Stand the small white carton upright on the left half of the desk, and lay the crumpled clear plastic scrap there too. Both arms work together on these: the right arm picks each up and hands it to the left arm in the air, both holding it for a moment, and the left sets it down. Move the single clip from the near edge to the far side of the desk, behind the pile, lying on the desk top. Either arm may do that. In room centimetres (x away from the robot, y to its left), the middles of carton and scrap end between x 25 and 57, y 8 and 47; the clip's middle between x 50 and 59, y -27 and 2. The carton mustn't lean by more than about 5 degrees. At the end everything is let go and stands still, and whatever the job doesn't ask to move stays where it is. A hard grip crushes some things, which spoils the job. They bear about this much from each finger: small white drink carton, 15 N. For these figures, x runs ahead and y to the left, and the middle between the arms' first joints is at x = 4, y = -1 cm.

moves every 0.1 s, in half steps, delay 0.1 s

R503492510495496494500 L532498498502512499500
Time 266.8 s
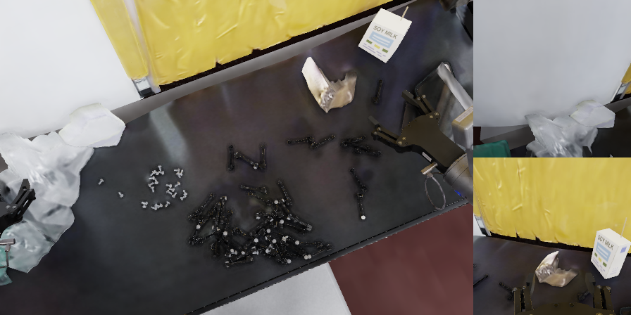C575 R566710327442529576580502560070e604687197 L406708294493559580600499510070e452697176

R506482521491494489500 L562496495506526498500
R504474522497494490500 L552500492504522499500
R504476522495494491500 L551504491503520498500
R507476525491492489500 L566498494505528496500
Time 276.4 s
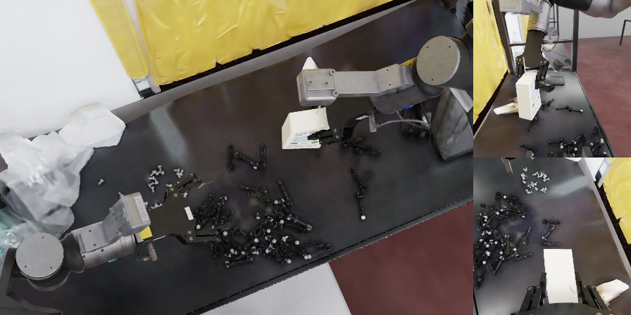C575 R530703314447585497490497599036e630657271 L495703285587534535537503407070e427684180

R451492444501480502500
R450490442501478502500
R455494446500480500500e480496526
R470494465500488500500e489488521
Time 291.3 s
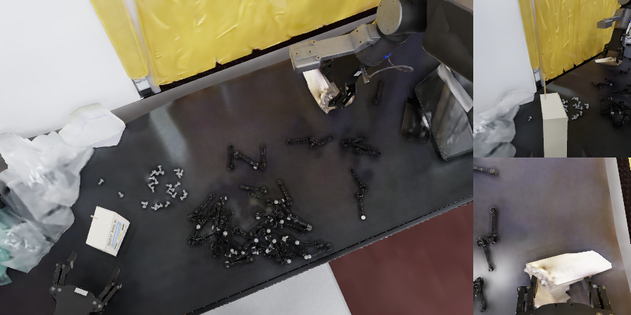C575 R546738347472596494483501598060e612645293 L443724264532531590592512463070e446667136

R497450492 L534476489517522522500
R489454486501498504490 L534478489517520522500
R484458479501496507490 L534476489517520522500
R481464472501496507490 L533476490517520522500
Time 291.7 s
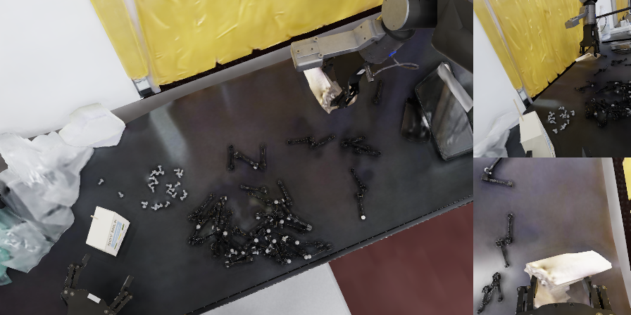C575 R545730343470595493481501598060e616642291 L451718261541525587581533452070e446666136

R477468467499496508490 L531476491518520524500
R471472462499494508490 L532476495518520524500
R469476461499494508490 L532476498517520522500
R468476456497492510490 L534476504518520524476
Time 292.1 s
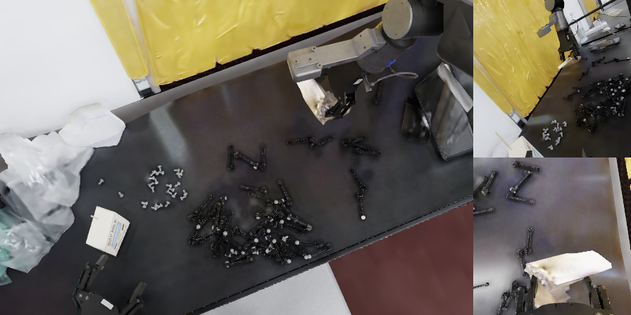C575 R540725335466594491477501597060e619641289 L458714260551522583566552446070e446666136

R470478458497492510490 L535478509520520522476
R470480458499494508490 L537478515520522522485
R470480455499494508490 L539480521520522522500
R469480453497494510490 L541480526520520522500
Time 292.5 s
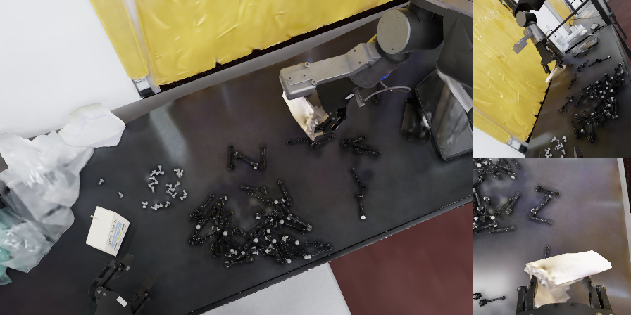C575 R534722326461591487472502596060e621640287 L465710261560521577546570445047e446670139

R470480455497494510490 L541482529520520522500
R470480455497492510490 L542480531520520522500
R470480455499492508490 L541480534520520522500
R470480455499494508490 L544480534520522522500
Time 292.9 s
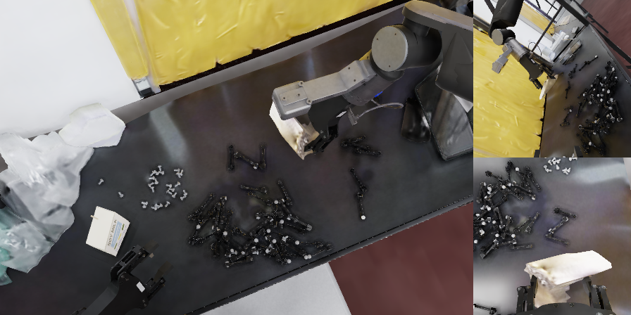C575 R528718316457589484467501594060e623640286 L474707267567522571525583450047e445676145

R470480455497494510490 L543482532520522522500
R470480455497494510490 L543482532520522522500
R470480455497492510490 L543482532520522522500
R470480455496492508490 L543482532520522522500
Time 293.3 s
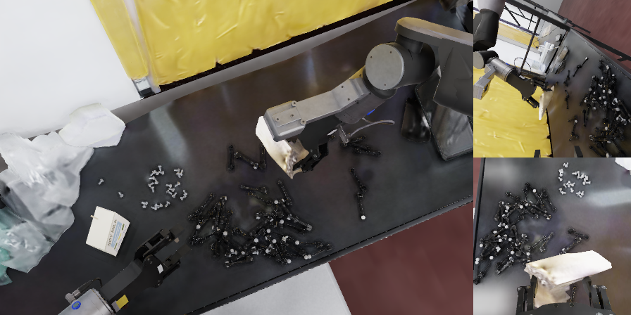C575 R522715307452585479462501593060e623641285 L483705273574525562502592460047e442682153

R468480456499494508490 L543482532520522522500
R479486473499496506490 L526486520513512513500e475506532
R483488475498496504490 L522488518511510511500e471500531
R480486475499496506490e500514497 L526496518511514517500
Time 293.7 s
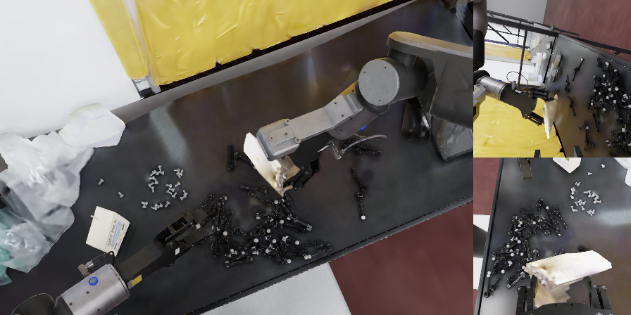C575 R518712300450583477460501592060e624641285 L489703277577529557487594470047e439686161

R478486469498494507490e500514497 L528488519513514513500
R487492480 L515492513508508507500
R489492486 L511494511505506506500e478494520
R488490484501498504490 L513498510505506509500e472490522
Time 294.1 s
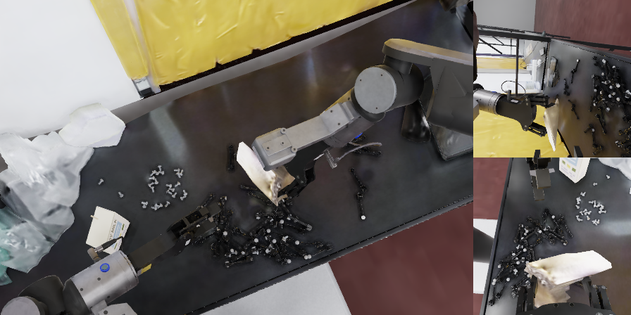C575 R515711296448582475458501591060e623643285 L493701280579531553479595477047e436687167

R488490484 L513496510506508508500
R490492487500498503490 L512494509505506506500
R491492492500498503490 L510496510505504506500
R490492490 L510498510505506506500e481492518
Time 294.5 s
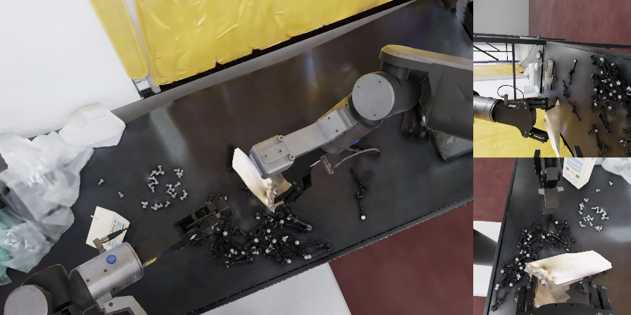C575 R513710294447581474456500590060e623643285 L495700281580533550473594481047e433686171

R490492487498498504490 L512496509505506506500e476490518
R491494489 L505500506505504506500
R495496496 L502498503
R494496499
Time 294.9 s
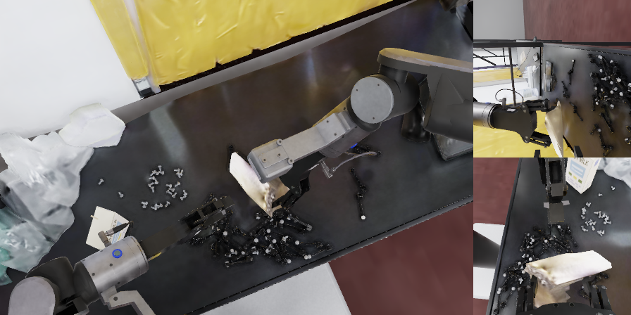C575 R512709292447580473455501590060e623643285 L497700282580534549469594485047e430685173

R496496501
R497496500
R497496500
R498496501
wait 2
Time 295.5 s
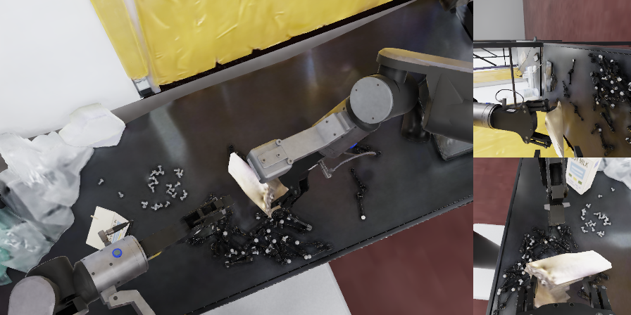C575 R512709292446580473455500589060e623643285 L497700283580534549469594485047e431686174

hold
L523510513
L541518524
L545516526
L534512521e507512525
L526510518e502506522
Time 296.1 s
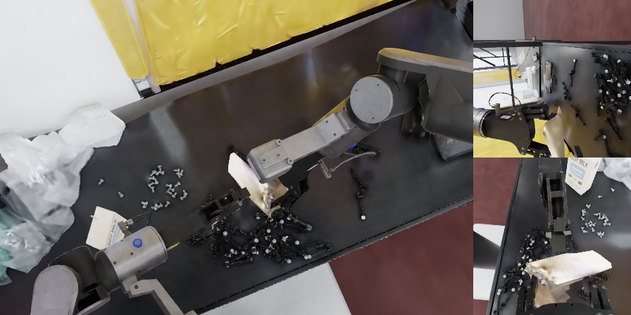C575 R512709292446580473455500589060e623643285 L505703287580534549470594485047e435690178

L520508512
L519506511
L515506509
L512506509
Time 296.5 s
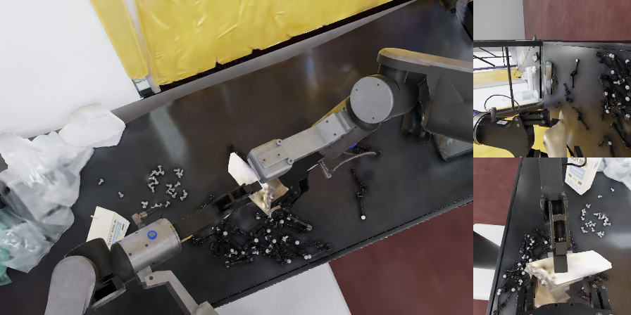C575 R512709292446580473455500589060e623643285 L509705289581534549470594485047e436691181

L511506507
L511504507
L511504507
L506504505
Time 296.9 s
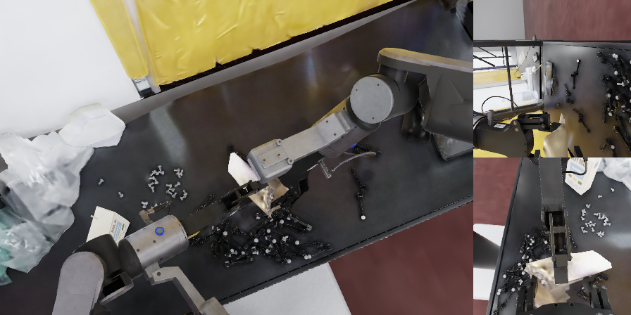C575 R512709292446580473455500589060e623643285 L511705291581534549470594485047e437692182

L502504503498500501460
L498502501498498501460e491496502
L498500501500498500468
R500504500502500499460 L502494499502500499486
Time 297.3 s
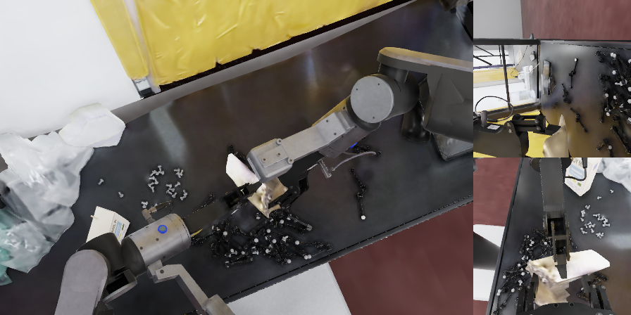C575 R511708292446579473455500589059e623643285 L511707291580535549469594484012e437692183

R502504499500500500460 L503494498502502499489
R502504499499500498460 L504492499500502497488
L504492499500502497488
L503492500
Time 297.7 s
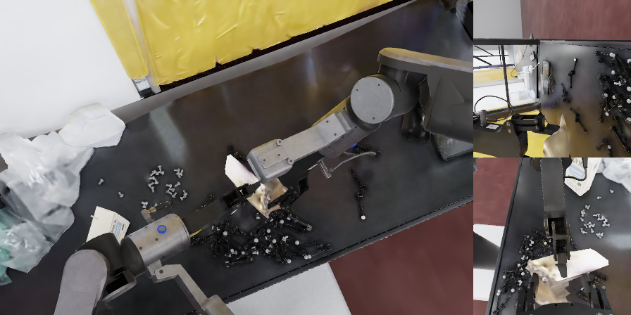C575 R512708292446580473455500589059e623643285 L510707291580535549469593484013e437692183

L503492500
L503494500
L503494500
L503494500
L503494500
L502496499
L502496499
R500504500 L502496499
R500504500 L503496500
R500504500 L503496500
R502504499
R502504499
R500506500500500500514
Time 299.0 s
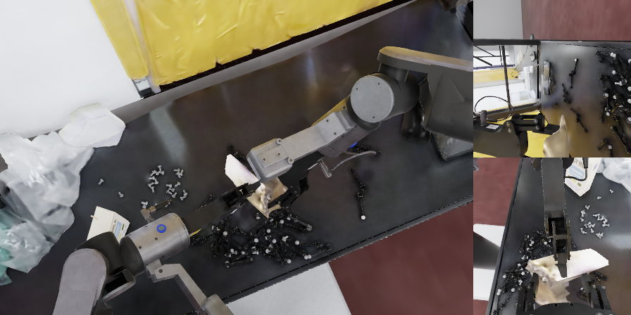C575 R512708292446580473455500589059e623643285 L510707291580535549469594484013e436692183

R500506500500500500512
R502506499500500500510
R498500501 L488528501496496508490
L488526501496496505490
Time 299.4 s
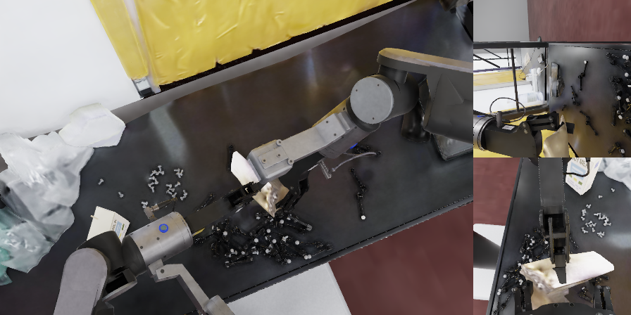C575 R512709292446580473455500589070e623643285 L512704291581532549471595486013e437692184

L492516499
L494510499
R522482508 L496506501
R545464518502496499500
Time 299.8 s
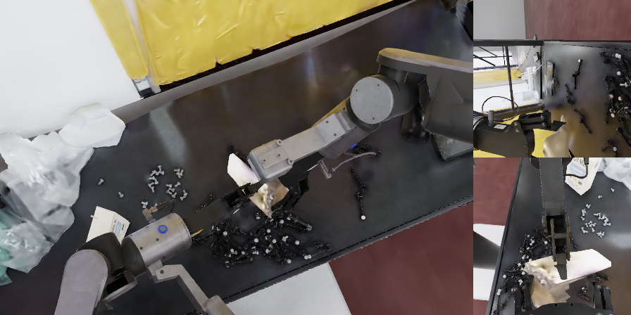C575 R513708292446580472455501589070e624642284 L511705291581533549470594485013e436692183

R547462524
R536480520504494499460 L475510484495498506490
R534496511506486498460 L450518468490494513490
R535502509506484498461 L441520463489494516490
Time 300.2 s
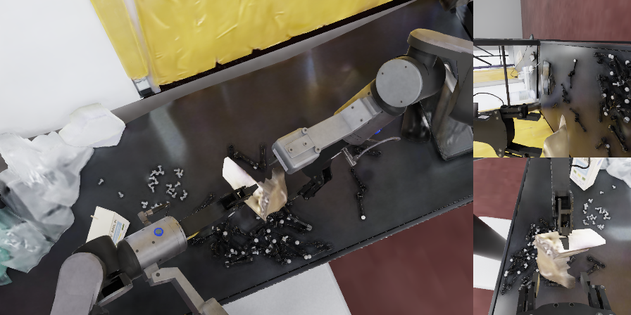C575 R522703295449581471448499586038e628639281 L506708288578539549466592481013e434689180

R534508504505482496480 L444520460488494514490
R532516503506480495491 L442522461488494514490
R528518501506480495500 L442522461488494514490
R527518499506480495500 L441522463488494514490
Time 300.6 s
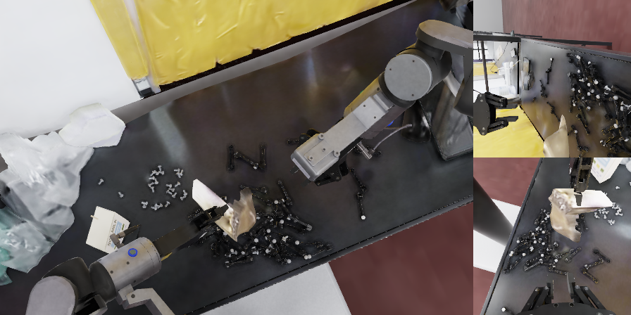C575 R528706295456584467436497577018e628639281 L494712281571551549458586472013e427681172

R527518499506478495500 L441522460489494516490
R527518499505478496500 L441522460489494516490
R526520500506478498500 L442522459488494514490
R527520499506478495500 L441522460488494514490
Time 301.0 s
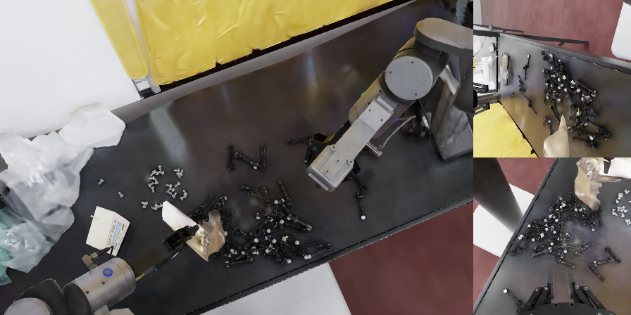C575 R534710295464586465424494565018e628639281 L482716273563561548451579463013e421671165

R528520496506478495500 L441522460488494514490
R530522497506476495500 L442524461488494514490
R533524497506474495500e495486506 L445526462487494513490
R526518498505480496500e495484506 L458522469492496509490
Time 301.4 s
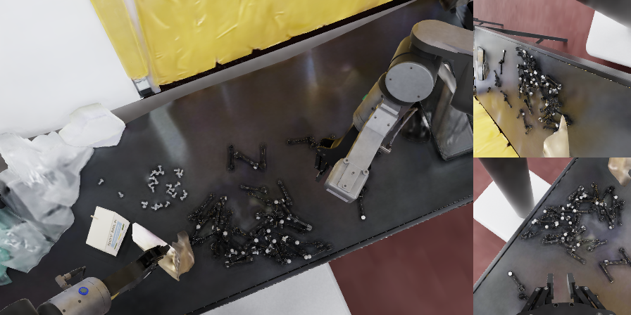C575 R540715294473589463414495550018e627639282 L470721265554571545445570454013e418662159

R530518502509476495500 L467528477495498506490
R537524502511468494500 L472536481495498504490
R540530496509466493500 L477540487
R540530496509468493500 L481542492
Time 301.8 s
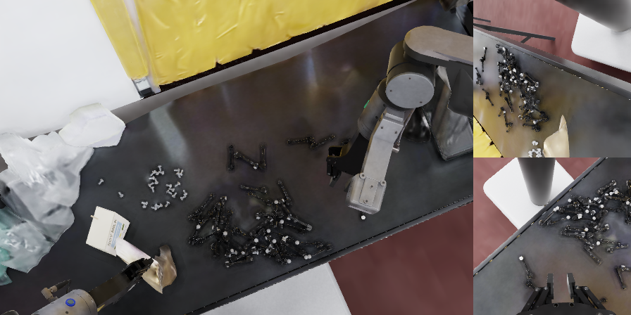C575 R547720295484593466405495530018e627637282 L463728262551574543443567452013e417659157

R538528493508470494500 L492526496
R532522493506474495500e498486504 L497506500
R526518495504480495500e496482505
R514506502503488498500
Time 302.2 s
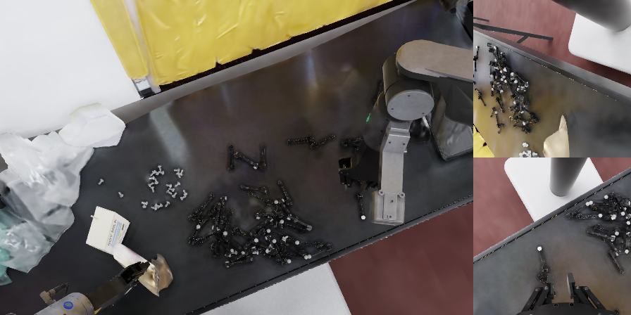C575 R555725293495595468401498512018e626637283 L462731261551574543443567452013e418661157

R508506501504490499500
R513508500503490498500
R512508496502490499500
R513508497502490499500e496482505
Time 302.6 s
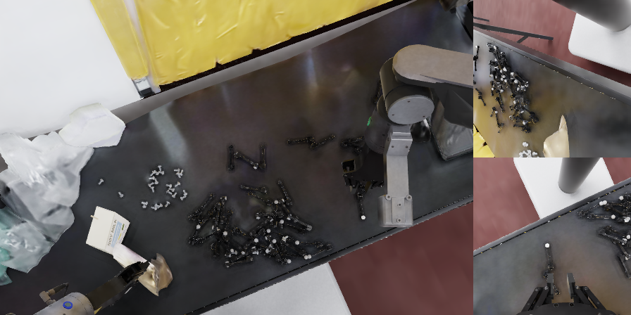C575 R557727294498596471400499504018e626635283 L462731261551574543444567452013e418661157

R512508496502492499500e496478505
R512504503505490496500
R508504501503490498500
R504502499
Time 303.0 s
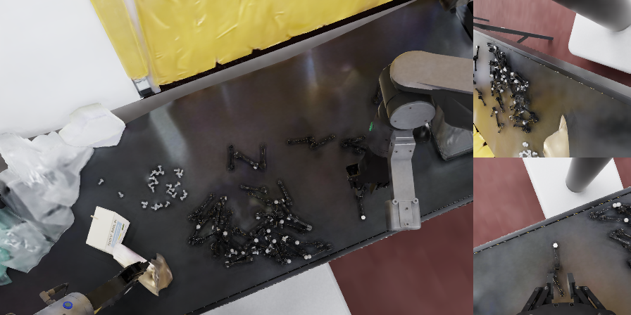C575 R559728294501596472400500498018e626633284 L462731261551574543444567452013e418661157

hold
hold
hold
R501526494 L500500500500500500528
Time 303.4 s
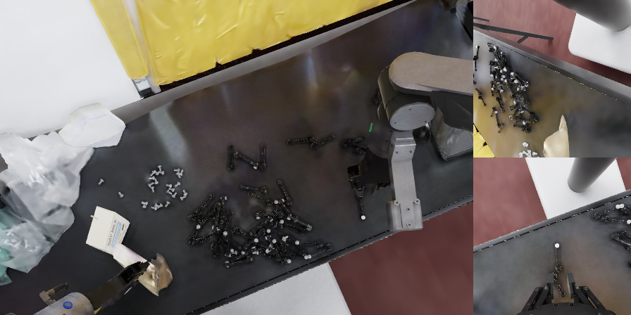C575 R559728294501596472400500497018e625634284 L462731261551574543444567452013e418661157

R498550491500496500500 L500500500500500500528
R500548487 L500500500500500500522
R500534490 L502500499500500500505
R502524496 L490500490
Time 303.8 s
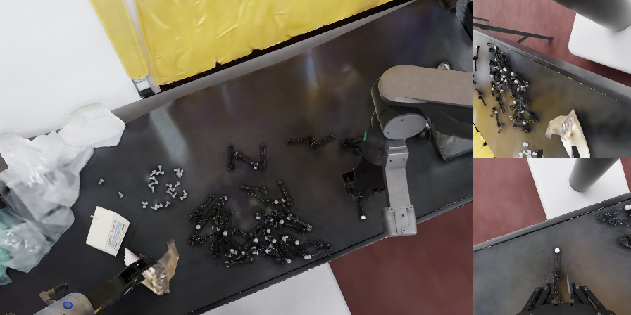C575 R559736292501596473400500495018e623635286 L462731261551574543443567452039e418660156

R503520498 L477500480
R502520499e490492510 L469502473
R500520497e489490511 L468504472
R501510504 L469498473
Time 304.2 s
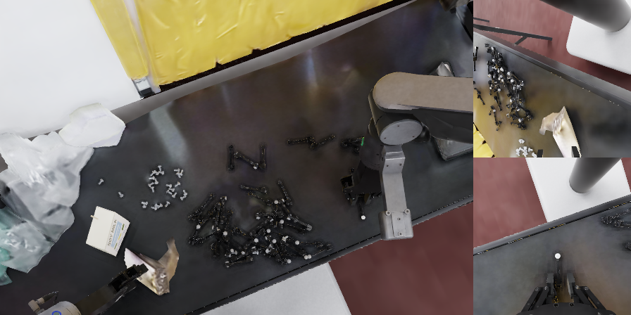C575 R559741292501596472400500495018e622636287 L457730257551574544443567452039e419656153

R500502503 L474492477
L482492484
R500500503500500500482 L489490489
R500500503500500500482 L492486493
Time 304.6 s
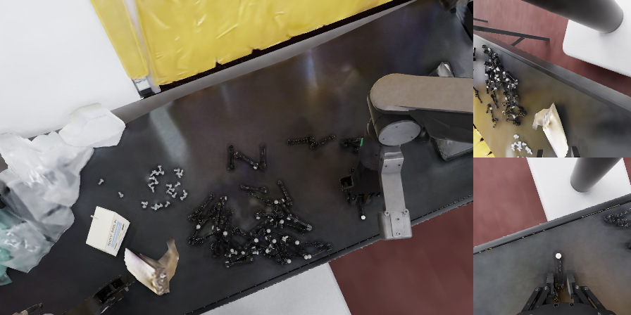C575 R559741292502596472400500495008e621635288 L453729253551574543443567452039e419653150

R498500501501502502492 L494486495e495480496
R500500500500502500493e495486504 L495488494e495478496
R502500499500500500493e494486505 L497488492
L496488495
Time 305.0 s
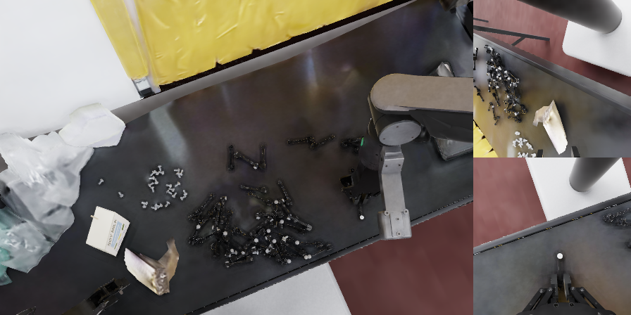C575 R559741292502596472400500496008e621634288 L452726252551574543443567452039e419651149

L495490496
L498492497
L500496497e497488500
Le494488502
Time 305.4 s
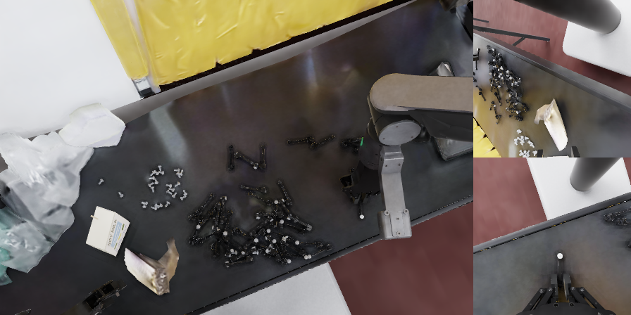C575 R559741292501596472400500495008e621634288 L451724251551574543444567452039e420650148

hold
hold
hold
hold
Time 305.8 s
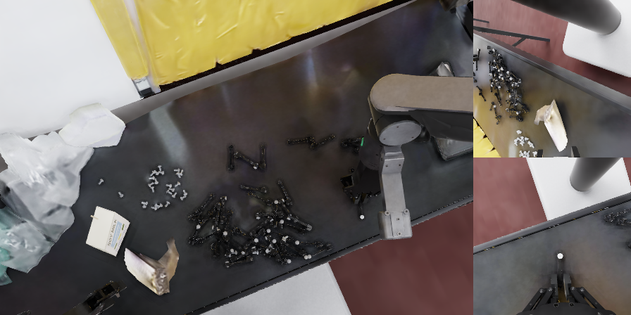C575 R559741292501596472400500496008e621633288 L451725251551574543444567452039e419649149

hold
R496462508
R494426515
R480430536503510500493
R473448546503518500493
R466474557503526500493
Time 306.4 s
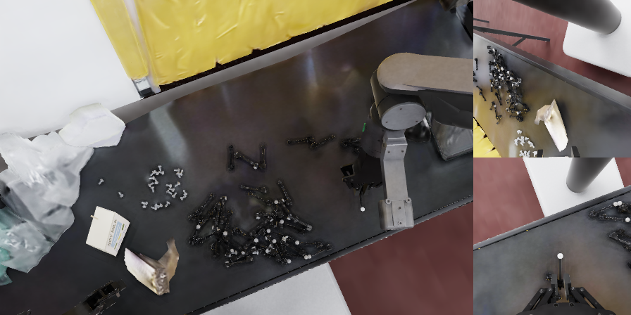C575 R556729296500596471400501502008e621630288 L451725251551574543444567452039e419649149

R459490565503532500493
R473498544501522502493e472484519
R472500542500522500493e470484521
R466500554500528497493
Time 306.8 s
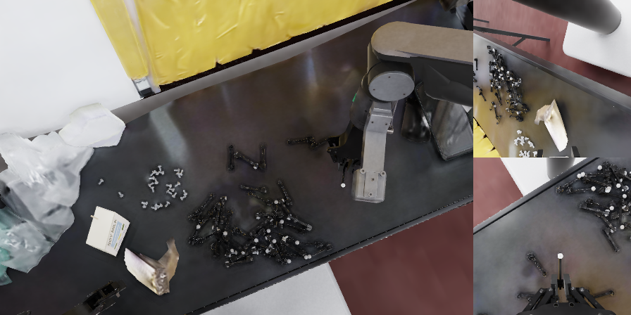C575 R549728306494596472402500522008e616628292 L451725251551574543444567452039e419649149

R472500545502520499493
R472502542500522500493
R464504551500532500493
R472502542503522500493
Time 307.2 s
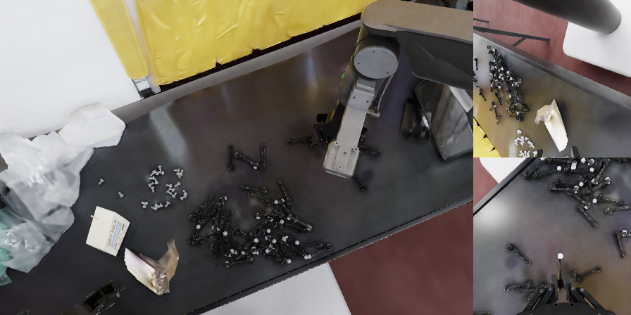C575 R542727316489596474409500541008e610627295 L451725251551574543444567452039e419649149

R471502541500522500493e468494515
R462502552500530500493e459496519
R474502545502520499493
R472502542500522500493
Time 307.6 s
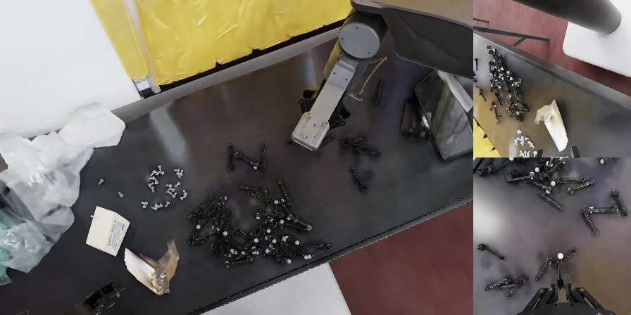C575 R536727325485596477416500555008e603627299 L451725251551574543444567452039e419649149

R464502551500532500492
R471502541500522500492
R471504541500520500492
R464506551500530500492
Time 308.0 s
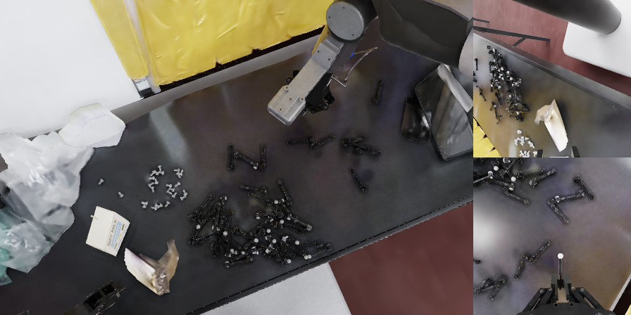C575 R530728334481596480428500569008e597629301 L451725251551574543444567452039e419649149

R471504538500522500492
R477516533500514500492
R474528541500516500492
R477546538500512500492
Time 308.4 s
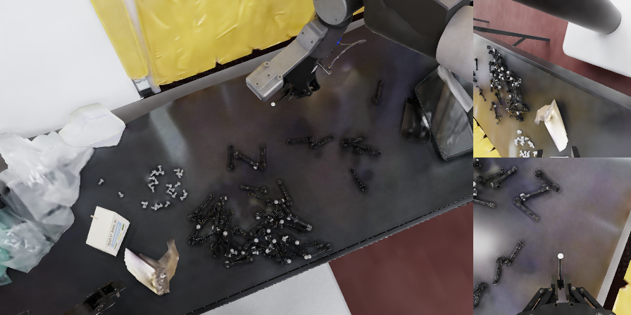C575 R524730343478596483439500579008e590633303 L451725251551574543444567452039e419649149

R485558529
R495552514
R497538502
R500520500
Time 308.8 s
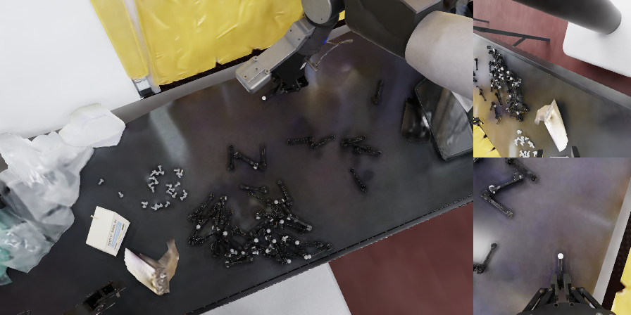C575 R522739347478596484440500580008e583638304 L451725251551574543444567452039e419649149

R502508499
R500500500500500500514
R500498500500500500513
R500486500500500500510
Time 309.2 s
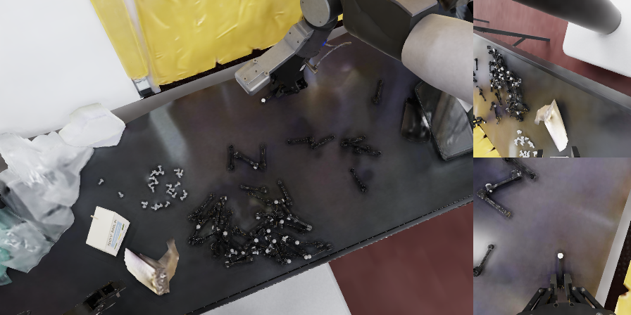C575 R522740347478596484440500580019e583638304 L451725251551574543444567452039e419649149

R502476499e502478503
R513456497e521462501
R528442496
R535428493
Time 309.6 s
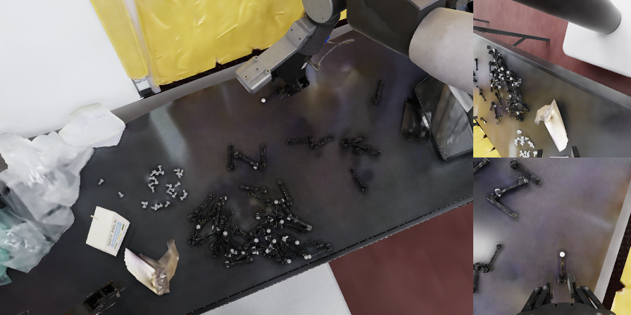C575 R523733345478596484440500580020e587633303 L451725251551574543444567452039e419649149

R537422489
R524452494
R508484501
hold
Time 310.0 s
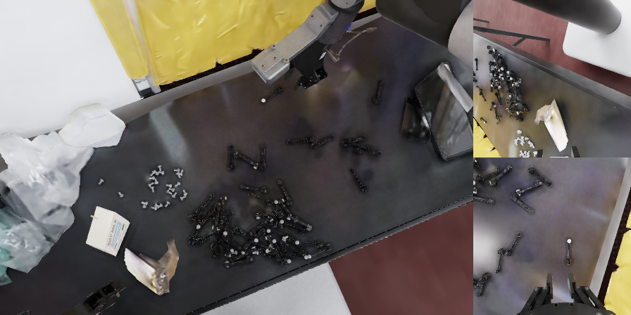C575 R528723344478596484440499580020e594627302 L451725251551574543444567452039e419649149

R503502500
R503500500
hold
hold
